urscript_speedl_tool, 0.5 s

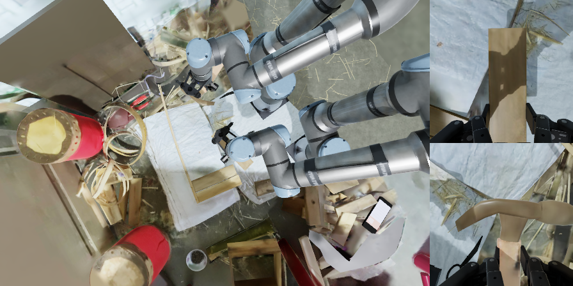R -48 866 292, 0 100 1, -84 0 55, 32. L 77 884 6, 0 100 0, 70 -1 71, 53. Camera 1024, 0 100 4, 100 0 0

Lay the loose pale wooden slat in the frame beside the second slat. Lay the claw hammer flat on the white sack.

speedl(in_tool([0.000, 0.000, 0.000, 0.00, 0.00, 0.00]), a=5) # right
rq_move(255) # right
speedl(in_tool([0.034, -0.086, 0.009, 0.00, 0.00, -1.04]), a=5) # left
rq_move(215) # left
